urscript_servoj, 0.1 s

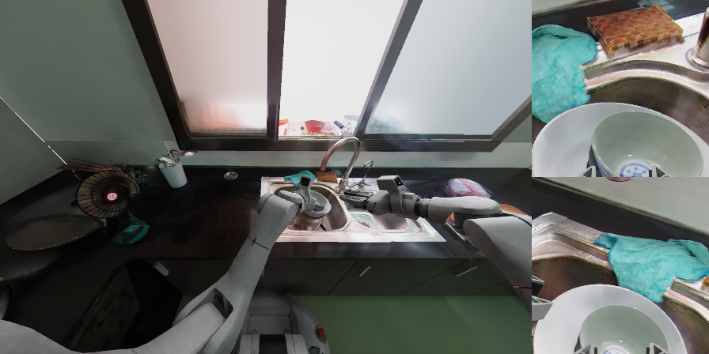R joints -74 -37 32 -125 20 -45 48, 517 -327 145, 72 44 -53, 54 -84 4, 28. L joints 44 -12 35 -109 -1 66 7, 566 -189 87, 68 -45 -58, -52 -85 5, 28. Base. Camera 53 25 615, 78 0 -62, 0 -100 0
servoj([-1.2904, -0.6438, 0.5634, -2.1808, 0.3493, -0.7933, 0.8415]) # right
rq_move(196) # right
servoj([0.7662, -0.2080, 0.6137, -1.9099, -0.0129, 1.1572, 0.1143]) # left
rq_move(197) # left
set_base([0.000, 0.000, 0.0000])

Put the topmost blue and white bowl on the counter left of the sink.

servoj([-1.2706, -0.6776, 0.5397, -2.1649, 0.3467, -0.8088, 0.8520]) # right
rq_move(195) # right
servoj([0.7299, -0.2161, 0.6060, -1.8588, -0.0217, 1.1553, 0.1182]) # left
rq_move(195) # left
